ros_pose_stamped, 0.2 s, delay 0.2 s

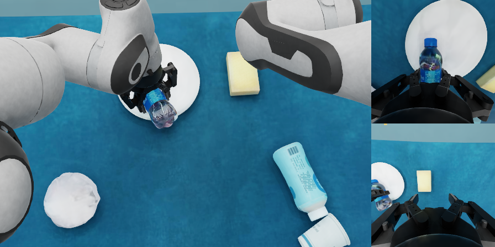R 550 -222 158, 0 0 -100, -3 -100 0, 85. L 516 42 40, -19 -9 -98, 40 -91 0, 52. Camera 130 8 995, 32 -3 -95, -10 -99 0
right_pose: {position: {x: 0.5503, y: -0.2216, z: 0.1576}, orientation: {x: -1.000, y: 0.014, z: 0.001, w: 0.001}}
right_gripper: {position: 0.0847}
left_pose: {position: {x: 0.5157, y: 0.0420, z: 0.0399}, orientation: {x: 0.973, y: 0.205, z: -0.103, w: 0.024}}
left_gripper: {position: 0.0524}

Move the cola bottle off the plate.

right_pose: {position: {x: 0.5503, y: -0.2217, z: 0.1576}, orientation: {x: -1.000, y: 0.014, z: 0.002, w: 0.001}}
right_gripper: {position: 0.0845}
left_pose: {position: {x: 0.5175, y: 0.0433, z: 0.0927}, orientation: {x: 0.977, y: 0.207, z: -0.039, w: 0.008}}
left_gripper: {position: 0.0124}
